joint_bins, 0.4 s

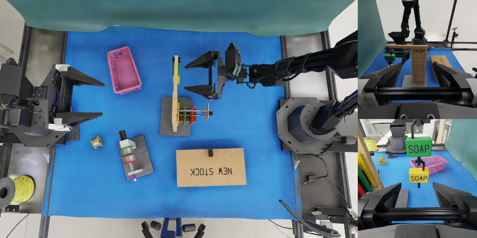R joints -31 14 52 -37 -64 17, 131 -47 125, 0 99 -14, 100 0 -1, 65. L joints 1 -55 69 -1 -15 0, 4 179 291, 2 -100 -6, -100 -2 1, 65. Camera -132 -15 771, 19 0 -98, 2 -100 1

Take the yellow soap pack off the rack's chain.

133 137 115 133 129 130 255 128 128 128 128 128 128 255
